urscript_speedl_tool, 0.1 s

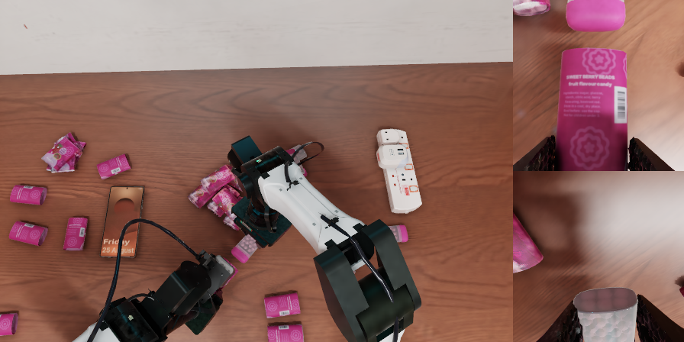R 0 847 241, -15 97 -19, 74 -2 -68, 35. L -89 849 141, 36 84 40, 74 0 -67, 42. Camera 920, 0 91 42, 100 0 0

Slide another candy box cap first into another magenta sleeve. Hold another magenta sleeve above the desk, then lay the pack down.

speedl(in_tool([0.000, 0.000, 0.000, 0.00, 0.00, 0.00]), a=5) # right
rq_move(174) # right
speedl(in_tool([0.000, 0.000, 0.000, 0.00, 0.00, 0.00]), a=5) # left
rq_move(158) # left
